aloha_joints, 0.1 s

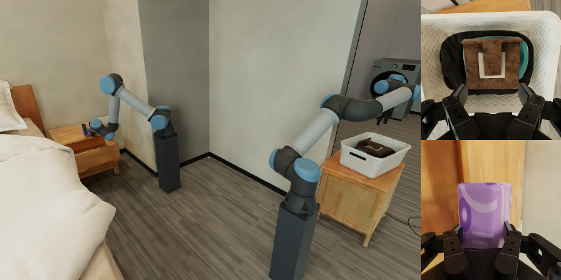R joints -224 -39 115 -212 -132 -56, 431 -1054 531, -7 -85 -52, -7 -52 85, 48. L joints -14 -37 27 -80 -90 -91, -835 666 768, 0 -1 -100, -98 22 -1, 72. Camera 977 1015 1338, -61 -67 -42, -74 67 0
[-0.237, -0.638, 0.477, -1.404, -1.569, -1.592, 0.85, -3.903, -0.683, 2.011, -3.698, -2.305, -0.974, 0.56]

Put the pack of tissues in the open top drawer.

[-0.237, -0.638, 0.477, -1.404, -1.569, -1.592, 0.85, -3.838, -0.900, 2.134, -3.322, -2.210, -0.735, 0.10]
